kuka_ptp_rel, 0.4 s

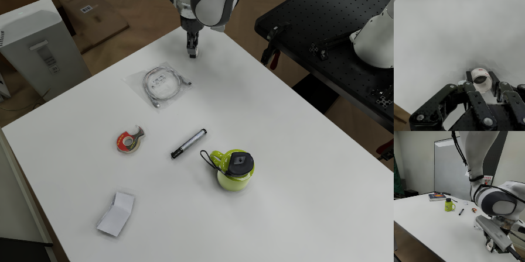R joints -31 41 -15 -118 23 156 -15, 385 -425 13, 0 0 -100, 73 69 0, 30. Camera 811 75 691, -30 -34 -89, -75 66 0

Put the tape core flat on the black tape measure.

PTP_REL {A1 3.64, A2 -8.17, A3 -3.32, A4 -3.28, A5 -3.86, A6 -4.72, A7 3.79}
GRIP(0.1)
